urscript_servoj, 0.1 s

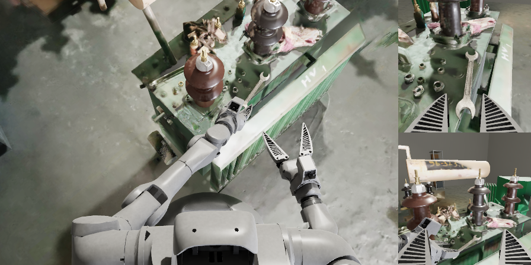R joints -113 -7 12 -137 11 1 13, 382 -240 291, 95 18 -24, 18 -98 0, 119. L joints 34 -3 44 -62 -17 23 12, 588 -143 42, 68 -37 -63, -48 -88 0, 54. Camera -22 13 1410, 34 1 -94, -1 -100 -2
servoj([-1.9692, -0.1135, 0.2071, -2.3867, 0.1895, 0.0236, 0.2297]) # right
rq_move(2) # right
servoj([0.6020, -0.0440, 0.7678, -1.0792, -0.3033, 0.4009, 0.2127]) # left
rq_move(141) # left

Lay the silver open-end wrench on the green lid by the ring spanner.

rq_move(1) # right
servoj([0.5990, -0.0466, 0.7712, -1.0740, -0.2998, 0.3974, 0.2105]) # left
rq_move(137) # left
